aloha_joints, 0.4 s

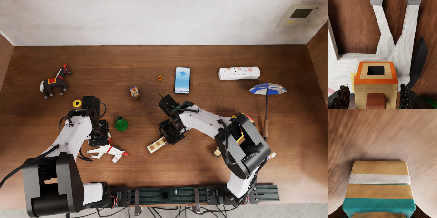R joints 37 110 65 -44 -22 95, 228 8 15, -21 32 -93, -84 -54 0, 31. L joints 4 87 47 -49 0 -92, 233 267 40, 0 0 -100, 99 11 0, 50. Camera 14 29 860, 39 -2 -92, -2 -100 1
[0.071, 1.520, 0.817, -0.858, 0.000, -1.609, 0.53, 0.653, 1.916, 1.142, -0.765, -0.386, 1.667, 0.33]

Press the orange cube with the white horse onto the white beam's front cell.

[0.071, 1.522, 0.817, -0.855, 0.000, -1.609, 0.49, 0.653, 1.916, 1.142, -0.765, -0.386, 1.667, 0.00]
